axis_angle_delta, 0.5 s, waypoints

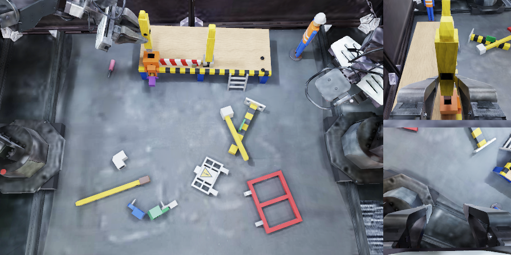R 93 -326 211, 1 1 -100, 88 47 1, 47. L 269 126 187, -6 -86 -51, -100 7 -1, 19. Camera -177 20 787, 31 -1 -95, -3 -100 0

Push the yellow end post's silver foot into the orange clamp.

right position: 0.0 0.0 0.0; gripper: 4.8
left position: 0.1 -0.1 -0.4; rotation: -0.27 0.85 0.46 0.9; gripper: 0.0
